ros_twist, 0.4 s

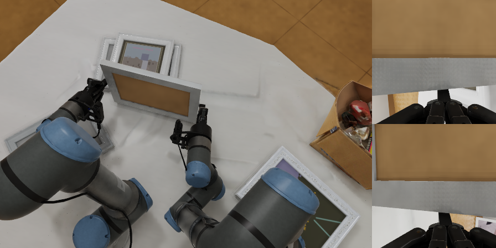R 519 38 155, 88 18 -43, 44 1 90, 1. L 516 421 155, 89 -17 -43, -43 -1 -90, 1. Camera 125 -14 1148, 30 9 -95, 28 -96 0

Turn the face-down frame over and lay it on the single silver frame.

right_twist: {linear: {x: -0.020, y: -0.019, z: -0.007}, angular: {x: -0.01, y: -0.20, z: -0.01}}
right_gripper: {position: 0.000}
left_twist: {linear: {x: -0.018, y: -0.019, z: -0.006}, angular: {x: 0.01, y: -0.19, z: -0.01}}
left_gripper: {position: 0.000}
